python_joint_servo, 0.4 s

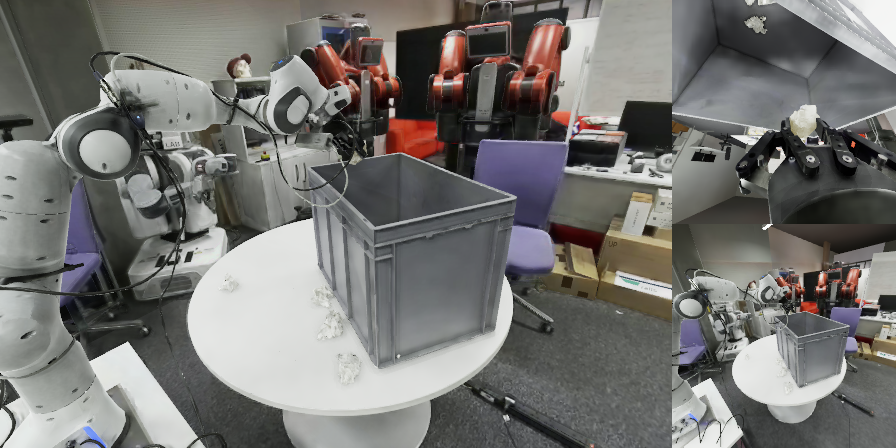R joints -10 22 4 -79 -4 143 1, 826 -97 507, 64 -10 -76, 10 99 -5, 43. Camera 57 -757 742, 64 65 -41, 68 -73 -7
arm.servo_j([-0.175, 0.389, 0.075, -1.383, -0.074, 2.492, 0.010])
arm.gripper.move(0.043)

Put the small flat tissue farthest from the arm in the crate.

arm.servo_j([-0.196, 0.442, 0.096, -1.303, -0.037, 2.462, -0.049])
arm.gripper.move(0.003)
